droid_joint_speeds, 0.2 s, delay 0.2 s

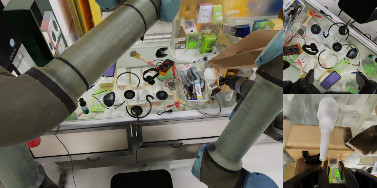R joints 48 -63 139 -213 -58 -30, 571 -450 82, 81 -1 -59, -2 100 -5, 26. L joints 50 -75 71 -88 -83 -74, 573 40 346, 9 8 -99, -57 82 1, 87. Camera -57 61 831, 60 -6 -80, -9 -100 0

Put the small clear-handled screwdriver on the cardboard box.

[-0.01, -0.13, 0.03, 0.10, 0.01, -0.01, 0.73, 0.00, 0.00, 0.00, 0.00, 0.00, 0.00, 0.00]
